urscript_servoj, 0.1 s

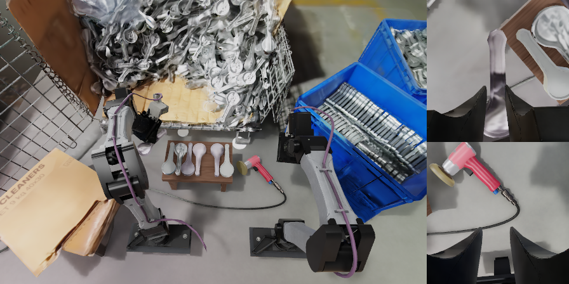R joints 2 69 59 -52 5 6, 260 -221 260, 47 -7 -88, -10 -99 2, 32. L joints 18 101 82 -60 25 54, 345 285 227, 31 -34 -89, -64 -77 8, 21. Camera -126 28 1006, 51 2 -86, 3 -100 0
servoj([0.0356, 1.1956, 1.0281, -0.9123, 0.0841, 0.1084]) # right
rq_move(162) # right
servoj([0.3149, 1.7541, 1.4320, -1.0433, 0.4337, 0.9448]) # left
rq_move(192) # left

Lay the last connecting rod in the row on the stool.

servoj([-0.2682, 1.1903, 1.0648, -0.9586, -0.1318, -0.2476]) # right
rq_move(165) # right
servoj([0.1294, 1.5654, 1.2747, -0.9220, 0.3488, 0.4280]) # left
rq_move(255) # left
